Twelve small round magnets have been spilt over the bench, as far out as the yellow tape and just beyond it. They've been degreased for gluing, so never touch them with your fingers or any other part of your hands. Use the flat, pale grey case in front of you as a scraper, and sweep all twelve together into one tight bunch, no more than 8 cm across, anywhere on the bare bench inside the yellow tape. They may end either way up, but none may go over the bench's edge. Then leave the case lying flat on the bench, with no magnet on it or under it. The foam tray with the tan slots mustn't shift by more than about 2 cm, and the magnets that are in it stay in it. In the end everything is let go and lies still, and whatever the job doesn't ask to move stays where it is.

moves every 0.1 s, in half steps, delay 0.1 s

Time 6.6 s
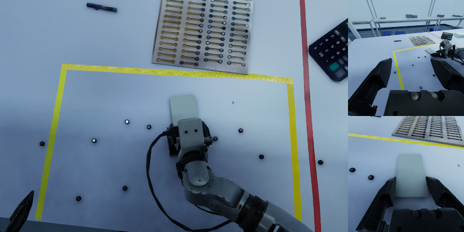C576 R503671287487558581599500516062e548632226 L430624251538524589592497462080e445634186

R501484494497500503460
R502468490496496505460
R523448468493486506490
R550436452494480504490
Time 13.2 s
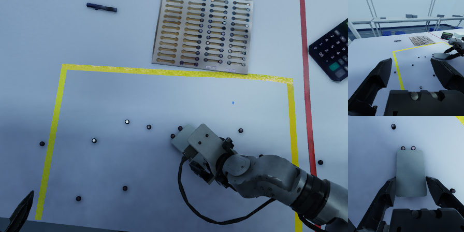C576 R512668268463587534568501573062e566614233 L430624251538524589592497462080e445634186

R513454481503498503490
R513450481503498503490
R509454484503496503490
R498464495503496503490
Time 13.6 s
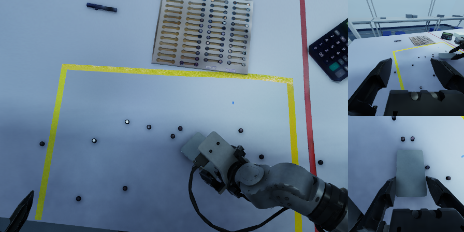C576 R518664263465588531568502573062e570610230 L430624251538524589592497462080e445634186

R489472506505498504490
R482478512507498505490
R482478516510498507490
R482476516510498507490
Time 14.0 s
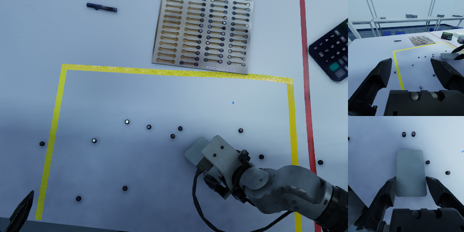C576 R519663260466589529568502573062e571609229 L430624251538524589592497462080e445634186

R481478518510498507490
R487482514507498505490
R491488509
R496494505
